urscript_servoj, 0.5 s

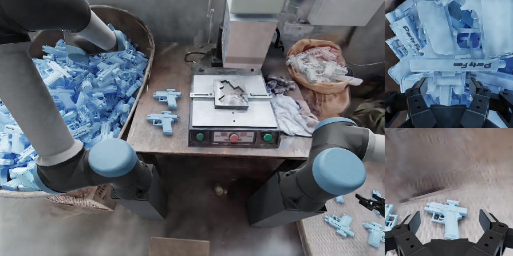R joints -296 -20 106 -145 -48 -131, 87 -826 202, 77 5 -63, 6 -100 -2, 85. L joints -165 -66 106 -163 -96 148, 640 606 642, 55 4 -84, -60 71 -36, 62. Camera -210 71 1169, 57 4 -82, 7 -100 0
servoj([-5.1679, -0.3418, 1.8432, -2.5277, -0.8377, -2.2855]) # right
rq_move(1) # right
servoj([-2.8751, -1.1450, 1.8451, -2.8442, -1.6779, 2.5851]) # left
rq_move(68) # left

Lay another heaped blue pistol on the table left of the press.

rq_move(0) # right
servoj([-2.8798, -1.1041, 1.8297, -2.8691, -1.6761, 2.5804]) # left
rq_move(80) # left
